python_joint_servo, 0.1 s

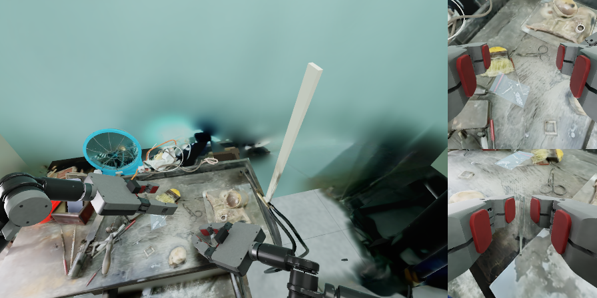R joints -85 97 -157 68 -21 -24 -153, 460 88 24, 46 67 -58, 82 -57 -2, 29. L joints -106 -77 119 -109 -30 73 11, 549 215 131, 46 -50 -73, -75 -66 -2, 106. Torso joints 59. Base. Camera 75 -2 787, 75 0 -66, 0 -100 0
right.servo_j([-1.491, 1.694, -2.742, 1.189, -0.371, -0.420, -2.668])
right.gripper.move(0.029)
left.servo_j([-1.853, -1.343, 2.072, -1.895, -0.526, 1.280, 0.199])
left.gripper.move(0.106)
torso.move(0.059)
base.move(0.000, 0.000, 0.000)

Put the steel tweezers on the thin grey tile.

right.servo_j([-1.496, 1.710, -2.727, 1.155, -0.384, -0.396, -2.672])
right.gripper.move(0.033)
